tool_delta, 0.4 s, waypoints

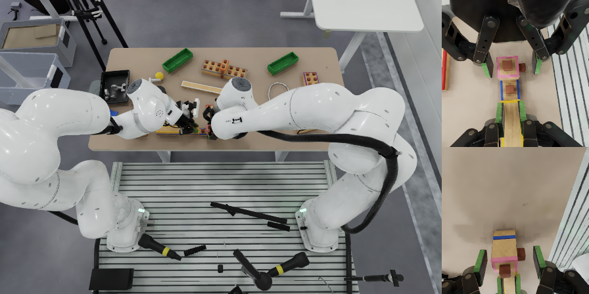R -55 1007 531, -34 94 0, -2 -1 -100, 61. L -120 996 538, 51 86 -1, -1 -1 -100, 19. Camera 1043, -1 91 41, 100 1 0

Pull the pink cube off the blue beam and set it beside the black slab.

R502500501500500500496 L497500504500499500501
